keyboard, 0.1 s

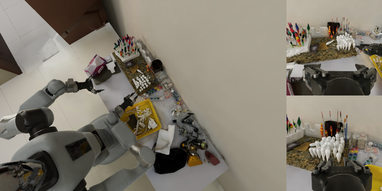R -52 1038 196, 60 38 70, 76 0 -65, 29. L -303 946 258, 79 56 26, 33 -2 -94, 102. Camera 1141, 0 99 17, 100 0 0

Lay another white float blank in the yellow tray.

R> d1 f1 w2 l1
